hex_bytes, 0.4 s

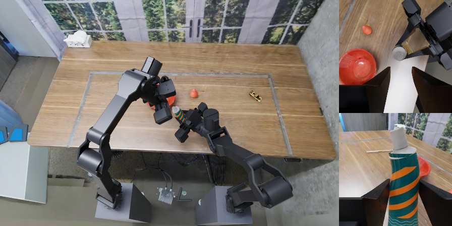R 38 798 432, -68 35 64, 64 -14 75, 36. L -20 695 425, 45 88 17, 28 5 -96, 32. Camera 934, -1 87 49, 100 1 0

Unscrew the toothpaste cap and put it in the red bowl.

7EA8187FD7EC7EE817FFF8238068317F981582F9EC
